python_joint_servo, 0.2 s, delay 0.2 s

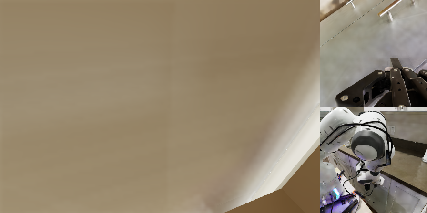R joints -64 57 25 -151 -22 202 -6, 364 -49 -222, 30 37 -88, 29 84 46, 0. Camera 294 -947 997, 14 81 -58, 99 -17 0
arm.servo_j([-1.109, 1.003, 0.428, -2.632, -0.377, 3.527, -0.110])
arm.gripper.move(0.000)

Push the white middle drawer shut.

arm.servo_j([-1.116, 0.915, 0.452, -2.688, -0.331, 3.528, -0.108])
